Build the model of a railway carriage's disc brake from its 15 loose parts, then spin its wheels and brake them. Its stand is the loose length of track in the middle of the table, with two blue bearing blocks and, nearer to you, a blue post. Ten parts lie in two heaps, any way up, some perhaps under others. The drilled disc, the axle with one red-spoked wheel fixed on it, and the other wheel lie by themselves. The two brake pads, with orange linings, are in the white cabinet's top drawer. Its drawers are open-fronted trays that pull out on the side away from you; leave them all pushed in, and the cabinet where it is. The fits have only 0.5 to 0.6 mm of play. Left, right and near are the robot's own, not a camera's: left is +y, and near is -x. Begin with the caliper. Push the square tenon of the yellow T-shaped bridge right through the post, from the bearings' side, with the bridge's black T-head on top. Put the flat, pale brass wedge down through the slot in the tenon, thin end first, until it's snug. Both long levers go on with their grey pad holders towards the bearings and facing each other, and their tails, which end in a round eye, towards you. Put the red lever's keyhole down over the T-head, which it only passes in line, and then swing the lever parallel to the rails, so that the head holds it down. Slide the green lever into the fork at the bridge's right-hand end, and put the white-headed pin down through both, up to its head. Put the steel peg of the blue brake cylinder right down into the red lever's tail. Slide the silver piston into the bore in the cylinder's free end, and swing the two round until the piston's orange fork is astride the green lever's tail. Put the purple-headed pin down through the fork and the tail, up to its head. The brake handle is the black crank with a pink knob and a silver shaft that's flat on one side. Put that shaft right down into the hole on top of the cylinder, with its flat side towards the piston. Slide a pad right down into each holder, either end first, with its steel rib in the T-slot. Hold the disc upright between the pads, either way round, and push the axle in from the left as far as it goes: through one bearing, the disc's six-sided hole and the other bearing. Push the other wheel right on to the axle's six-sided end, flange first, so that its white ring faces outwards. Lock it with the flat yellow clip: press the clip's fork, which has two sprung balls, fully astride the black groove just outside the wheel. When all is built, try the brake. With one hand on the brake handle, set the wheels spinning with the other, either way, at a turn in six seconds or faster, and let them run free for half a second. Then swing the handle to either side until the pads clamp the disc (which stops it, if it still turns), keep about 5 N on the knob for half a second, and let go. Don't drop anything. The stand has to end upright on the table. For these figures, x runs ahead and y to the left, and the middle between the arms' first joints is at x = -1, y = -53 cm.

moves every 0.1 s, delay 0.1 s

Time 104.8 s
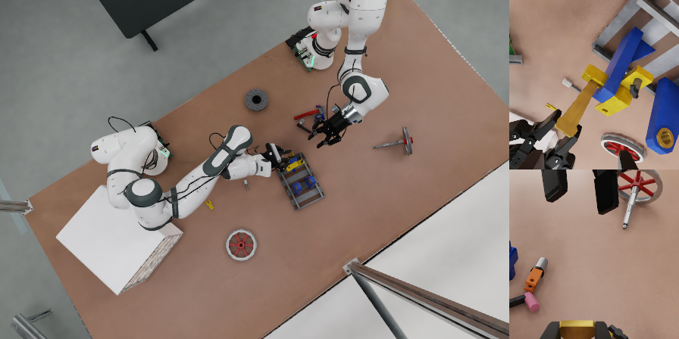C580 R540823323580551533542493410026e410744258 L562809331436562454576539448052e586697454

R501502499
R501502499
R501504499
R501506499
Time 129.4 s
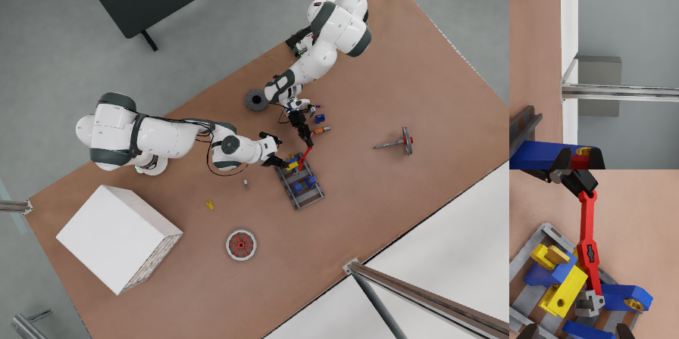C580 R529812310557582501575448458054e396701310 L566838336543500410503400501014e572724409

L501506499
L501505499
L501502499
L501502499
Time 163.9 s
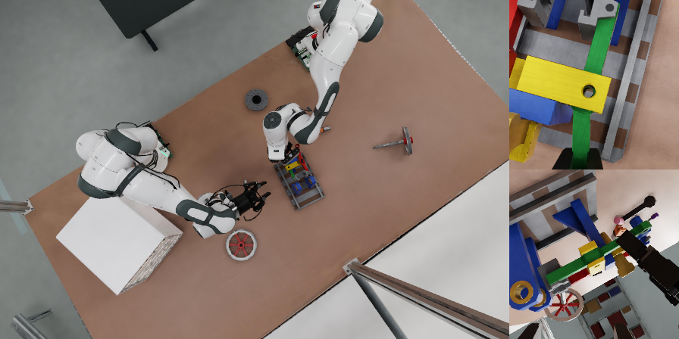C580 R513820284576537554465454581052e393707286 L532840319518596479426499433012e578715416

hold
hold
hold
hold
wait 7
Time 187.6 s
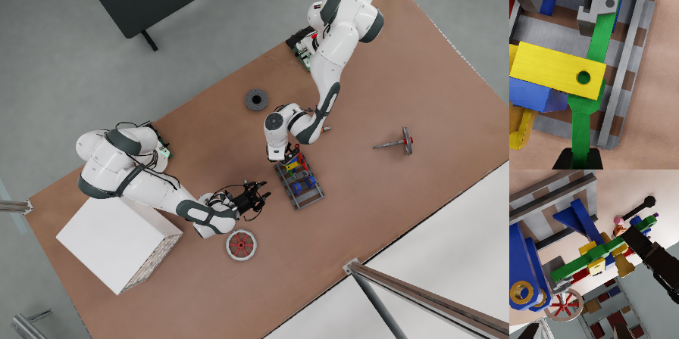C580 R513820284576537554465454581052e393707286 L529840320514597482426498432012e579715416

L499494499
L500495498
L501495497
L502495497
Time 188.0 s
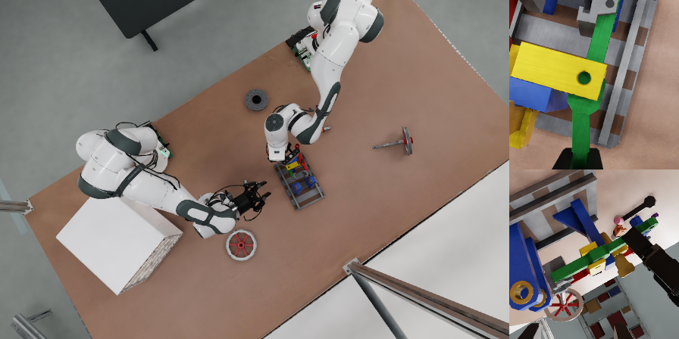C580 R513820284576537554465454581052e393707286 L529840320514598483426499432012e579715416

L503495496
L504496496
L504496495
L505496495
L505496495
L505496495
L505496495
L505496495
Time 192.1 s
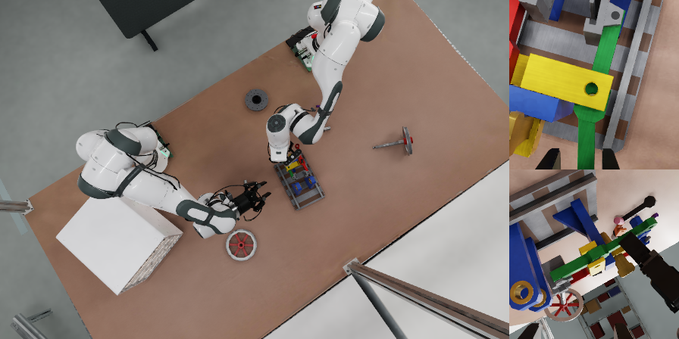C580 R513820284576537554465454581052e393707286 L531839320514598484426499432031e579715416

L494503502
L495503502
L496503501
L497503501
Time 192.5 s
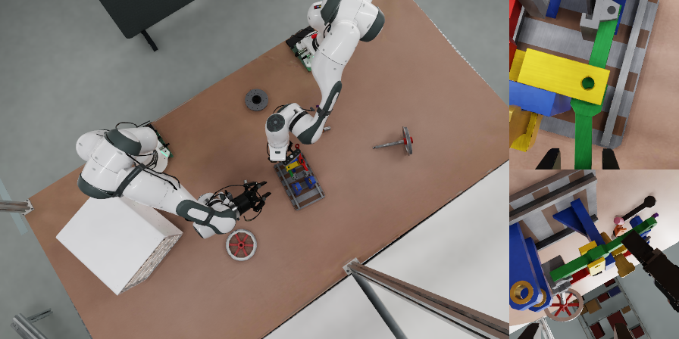C580 R513820284576537554465454581052e393707286 L530838320513598484426499433031e579715417

L499503500
L499503500
L499503500
L497503503
L494503505
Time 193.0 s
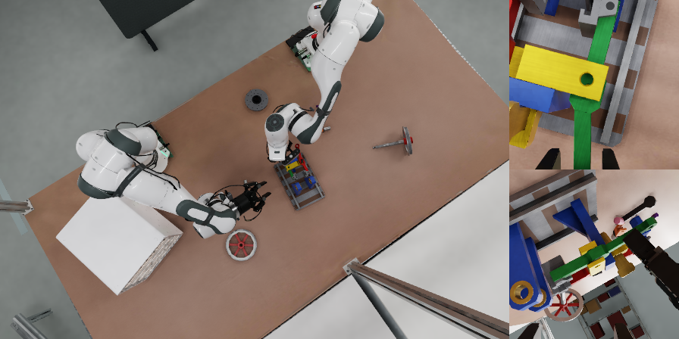C580 R513820284576537554465454581052e393707286 L529839321513598484426499433031e579715416

L490502510
L486501515
L484501518
L484499520
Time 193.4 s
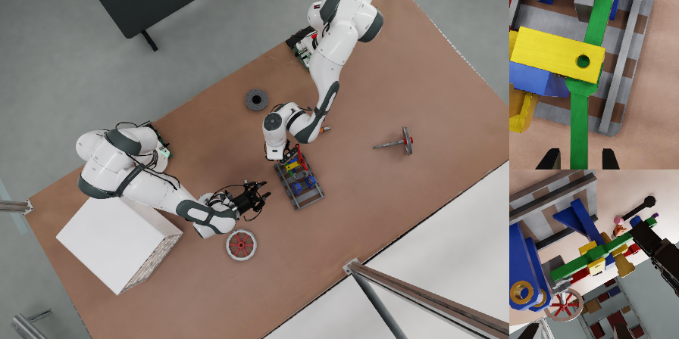C580 R513820284576537554465454581052e393707286 L526840324513598485425500434031e578715416

L486498520
L487496520
L491495517
L494493515
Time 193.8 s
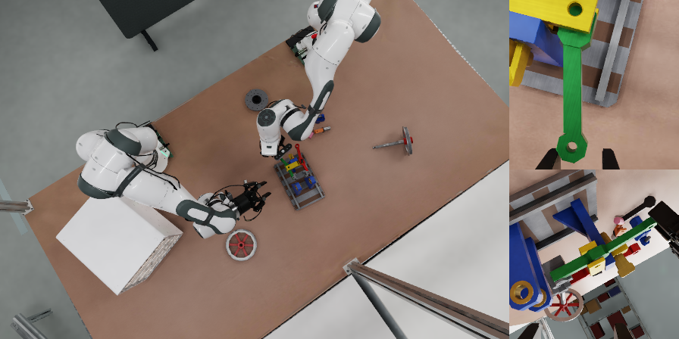C580 R513820284576537554465454581052e393707286 L520842329513598486425500434031e576715417

L499492510
L503491506
L505491504
L505491504
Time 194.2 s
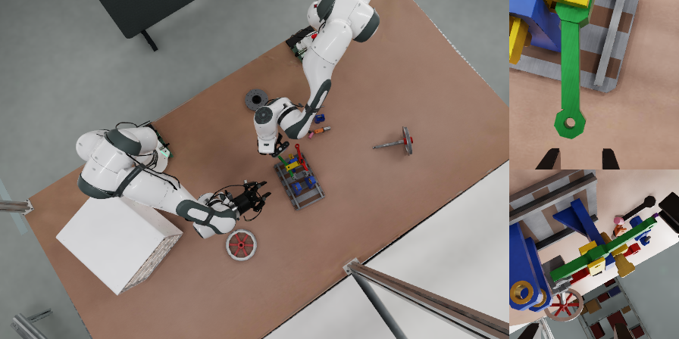C580 R513820284576537554465454581052e393707286 L518842330513598486425500434031e575714418

L505492504
L505492504
L504492503
L503494502
L502497500
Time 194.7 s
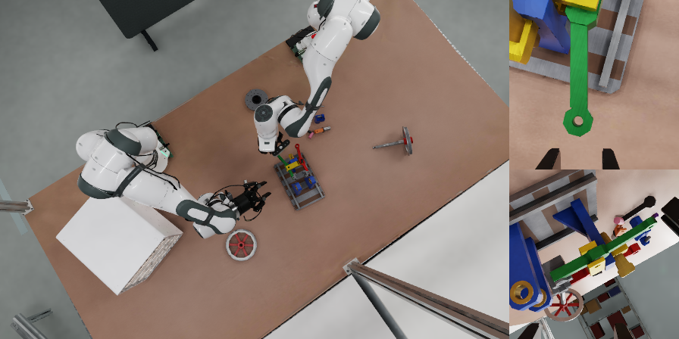C580 R513820284576537554465454581052e393707286 L519839331514598484426500433031e575713419

hold
L500502498
L500503498
L499502498
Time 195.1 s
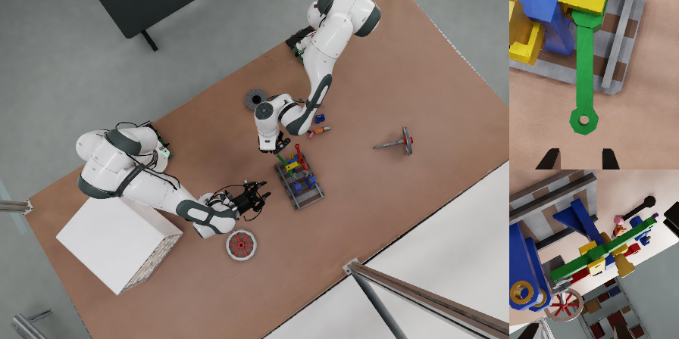C580 R513820284576537554465454581052e393707286 L520839331514598484426499433031e575712420

L499502499
L498502499
L498502499
L498502499
L498502499
L498502499
L498502499
L498502499
L498502499
L498502499
L498501499
L499500498
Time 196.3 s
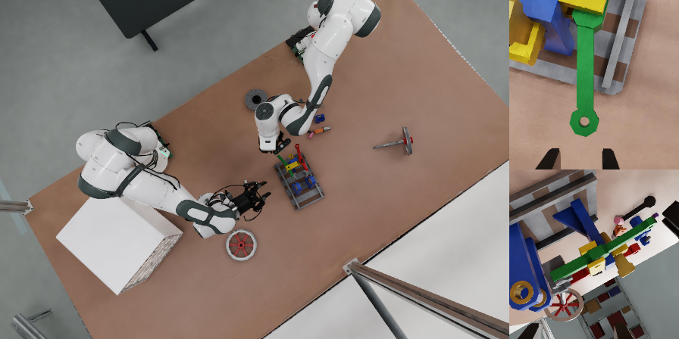C580 R513820284576537554465454581052e393707286 L520840332513598484426499433031e576713420

L499499498
L499499498
L499499499500501500469
L500500500500501500469
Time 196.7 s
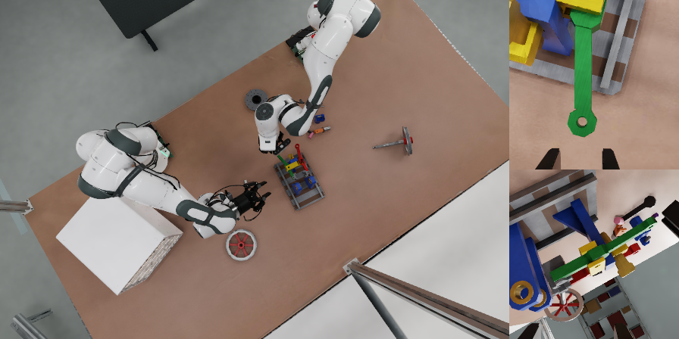C580 R513820284576537554465454581052e393707286 L520840331513598484426499433029e576713420

L500500500500501500471
L500500500500501500488
hold
hold
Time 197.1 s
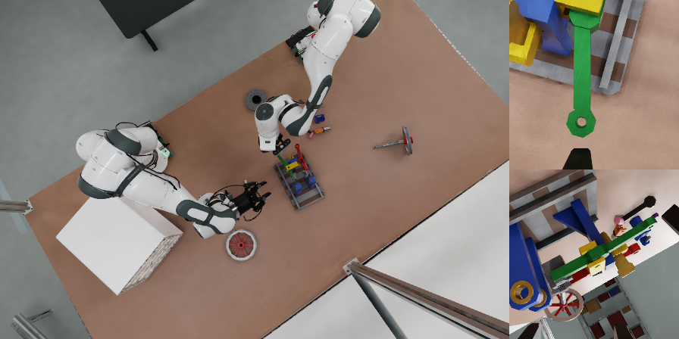C580 R513820284576537554465454581052e393707286 L520840331513598484426499433000e576713420

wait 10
L501500500
L502500499
L502500498
L503500497
L503500497
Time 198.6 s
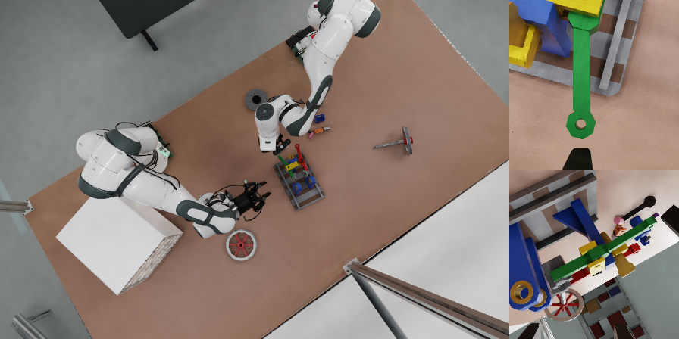C580 R513820284576537554465454581052e393707286 L520840331513598484426499433000e576713420

L503500496
L503500496
L503500496
L502500495
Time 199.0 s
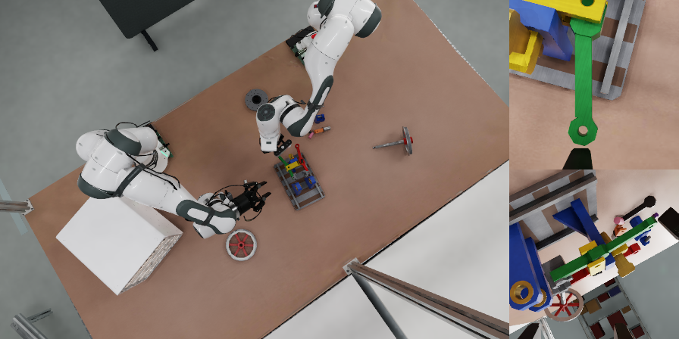C580 R513820284576537554465454581052e393707286 L521839330513598484426499433000e576713420

L502500495
L502500495
L502500495
L502501496
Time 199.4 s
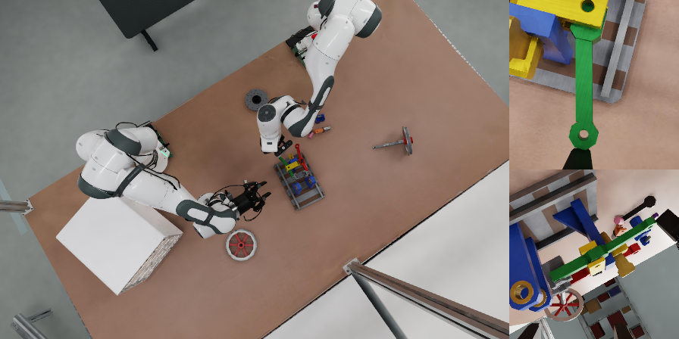C580 R513820284576537554465454581052e393707286 L522839329513598484425499433000e576713420

L501501496
L501500497
L500500497
L501500497
L501500497
L501500498
hold
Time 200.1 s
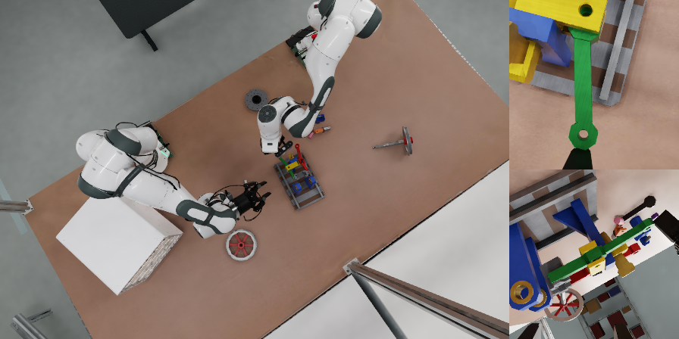C580 R513820284576537554465454581052e393707286 L522839329513598484426499433000e576713419

hold
hold
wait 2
R498496502495498500488 L499500501
R495492504490497501488 L498500502
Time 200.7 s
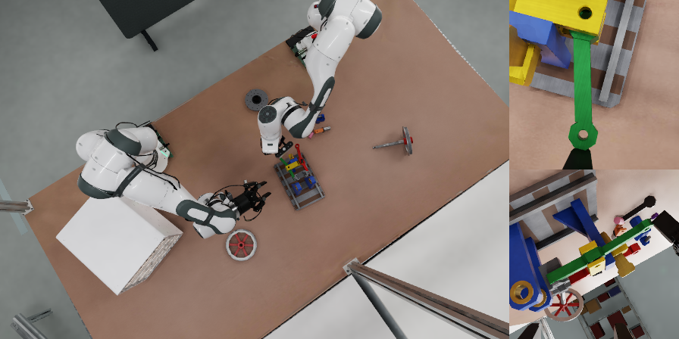C580 R513819284576537554464455582045e392706288 L522840328513598484426499433000e576713419

R488488508477492501489 L496497505
R481485513466488502500 L495494507
R473486519454481505500 L494485508
R466489522446475507500 L494476510
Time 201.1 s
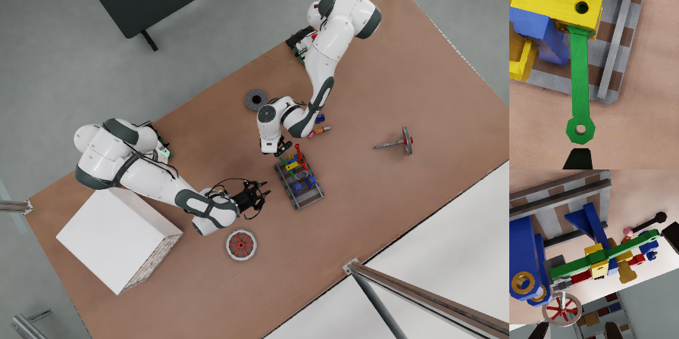C580 R511816286572549549457476587039e390702299 L520839329512598484425498434000e576713420

R463493521443469509500 L495467511
R462497519443466511500 L498461512
R462501516446463513500 L501464512
R464503514449460514500 L504469511
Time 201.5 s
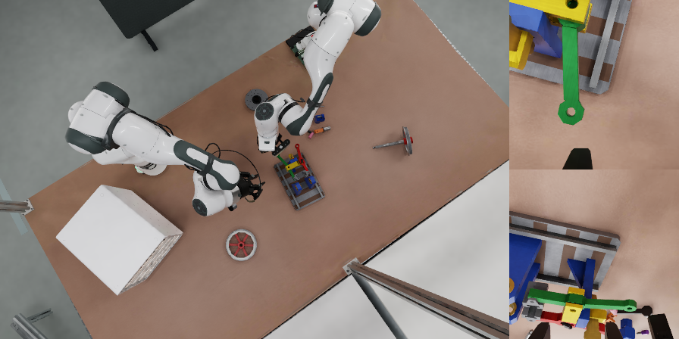C580 R502814293553579532431519570039e384698322 L517832330511598484425498434000e576711422

R465504512453458517500 L506480510
R467504511456457520500 L506488510
R470511509461459521500 L506492510
R471519508466461522500 L506494510
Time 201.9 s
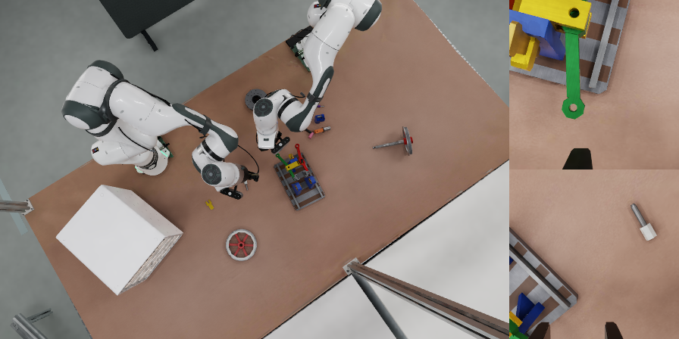C580 R494816299530595508406527520039e380699338 L517829330512598483425498434000e575710424

R473537504474468521500e514504505 L506494510
R476552500479473520500e526501484 L506494509
R483561497486479516500 L506494508
R494560499492484511500 L506494507
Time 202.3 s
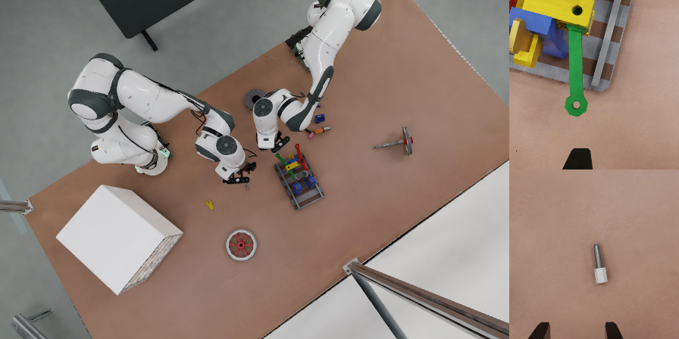C580 R483829300508599485401506486039e384701343 L517828331512598484425499433000e575709425

R505545504500489505500 L505496505
R512530507504492501500 L503498503
R516518508504493499500
R517506508503495498500
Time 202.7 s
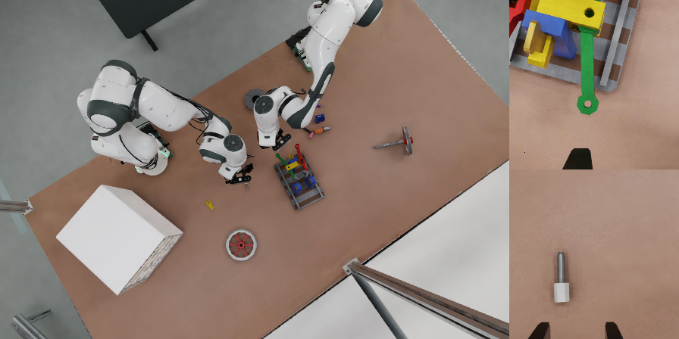C580 R480844300502598482402498479039e393702338 L519827333513598484426499433000e576708427

R518498507502495498500 L498502499
R519491505502495497500 L498502498
R519489504502496497500 L498502498
R520488503502496497500 L498502498
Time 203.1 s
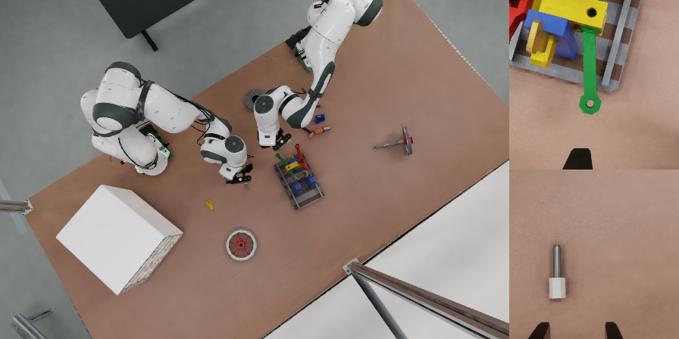C580 R479847301501598482403497478039e396703337 L519827333513598484426499433000e576708427

R520488503502496497500 L498502498
R517489502502496497500 L498502498
R510492502502497498500 L498502498
R504496503502498499500 L498502498
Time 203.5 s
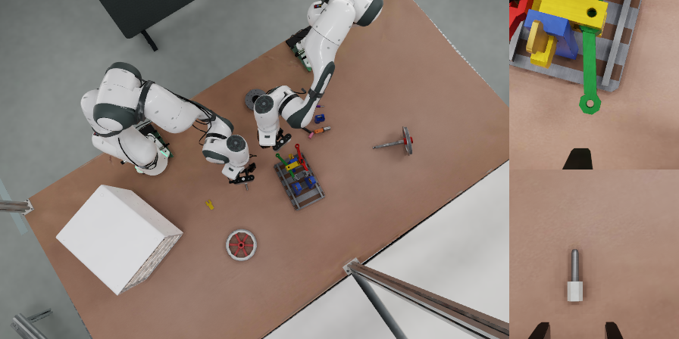C580 R484844300504598482403499475039e396703336 L519827333513598484426499433000e576708427

R500499504 L498502498
R498500503 L498502498
R498501502 L498502498
R497502500 L498502498
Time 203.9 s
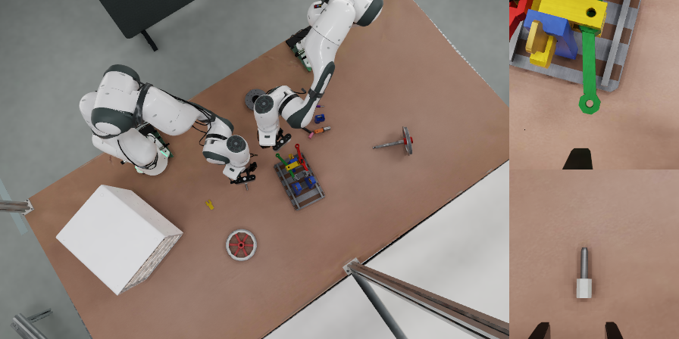C580 R485843302505599484403501474039e395702334 L519827333513598484425499433000e576708427

R497502499 L499502498
R497502499 L499501499
R497502499
R498501499
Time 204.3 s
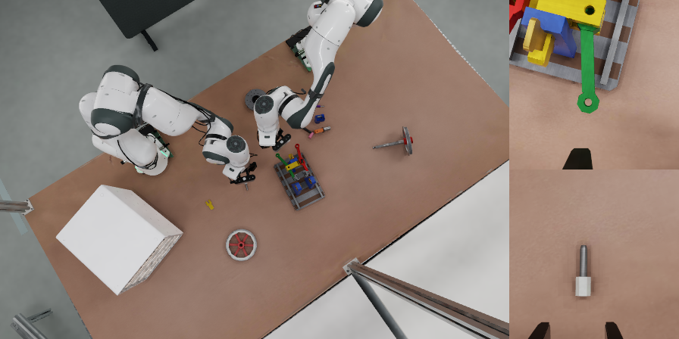C580 R484844302504599485403500474039e395702334 L519827333513598484425499433000e576708427

L500499498
L500499498
hold
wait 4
R501504498
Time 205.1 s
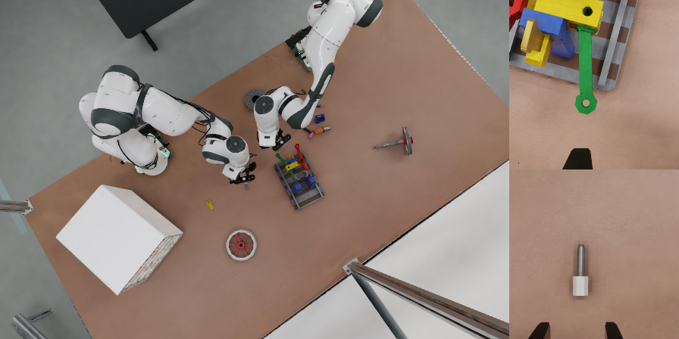C580 R484844302504599484403500474039e396702334 L518827332513598484426499433000e576708427

R501509497
R502522495
R502533492
R502543487
R502549483
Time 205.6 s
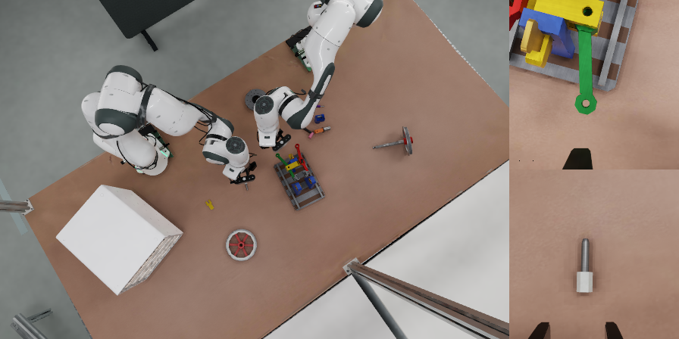C580 R484849302506599487404502473039e400704335 L519827332513598484426499433000e576708427

R502547484497501501500
R504542487497501501500
R507533491
R509525494
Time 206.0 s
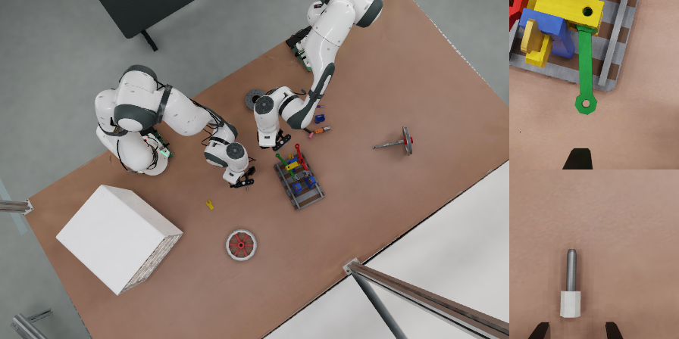C580 R483861299504599484404500473039e409710339 L519827332513598484426499433000e576708427

R509518496
R509514497
R508511498
R508509498
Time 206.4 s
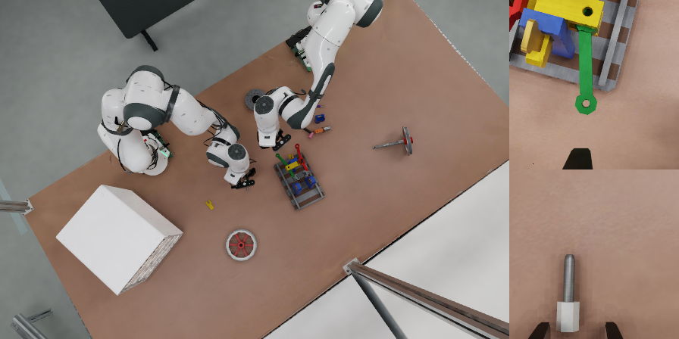C580 R483864298504598483404499473039e412712340 L519827332513598484426499433000e576708427

R507508498
R507507498
R507507498
R507507499
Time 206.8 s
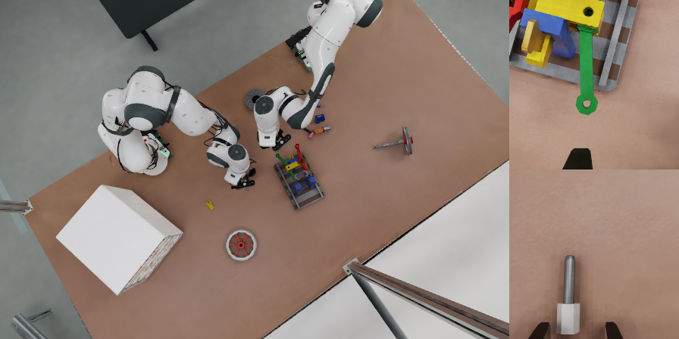C580 R484864298504599484404500473039e413713340 L519827332513598484426499433000e576708427

R506507498
R504505498
R503503499
R501500500
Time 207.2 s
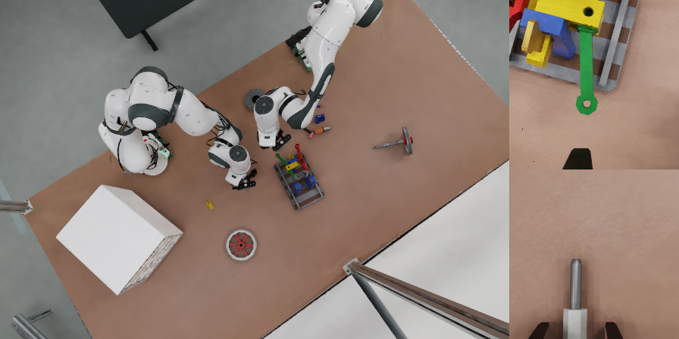C580 R485866297504599484403500474039e415714341 L519827332513598484426499433000e576708427

hold
R500498501
R499498501
R499498501
R499498501
R499498501
R499498501
R499498501
R499498501
R499498501
R499498502
R499498501
R499498501
R499498501
R499498501
R498498501
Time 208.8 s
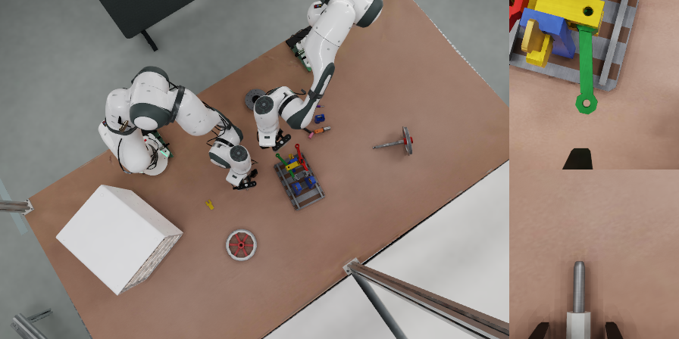C580 R486866298505599484403500474039e415714341 L519827332513598484426499433000e576708427

R498499501
R497500500
R498500500
hold
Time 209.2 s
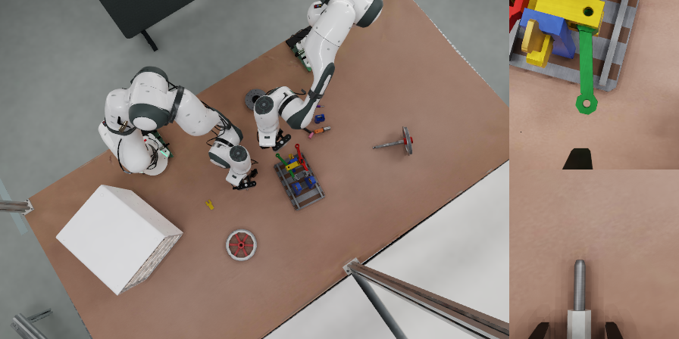C580 R485866298505599484403500474039e415714341 L519827332513598484426499433000e576708427

R499500500500500501461
R500500500500500501461
R500500501500500501464
R500500501500500501481
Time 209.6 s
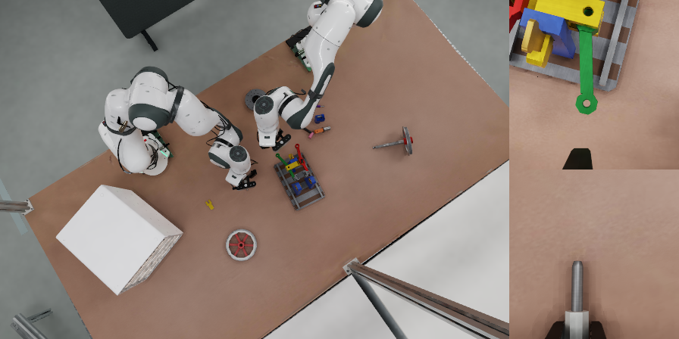C580 R485866297505599484403500474015e415714341 L519827332513598484426499433000e576708427

R500500501500500501485
R500500501500500501485
R500500501500500501485
hold
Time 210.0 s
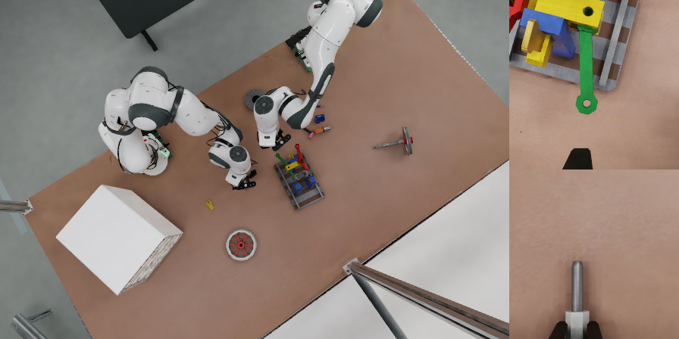C580 R485866298504599484403500474015e415714341 L519827332513598484426499433000e576708427

hold
hold
hold
hold
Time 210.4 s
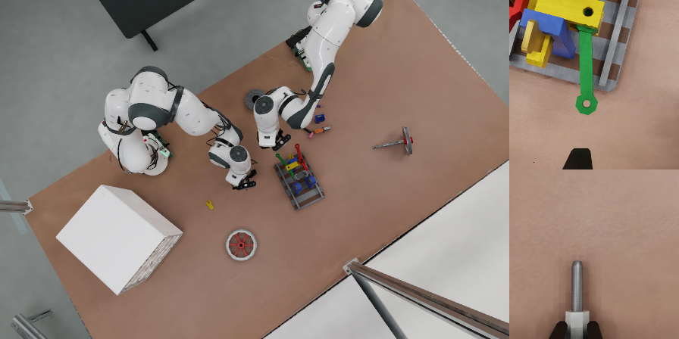C580 R485866298504599484403500474015e415714341 L519827332513598484426499433000e576708427

hold
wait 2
R501498499 L503496498500495503500
R500495499 L507492495500491506500
R500484499 L515483490501480514500
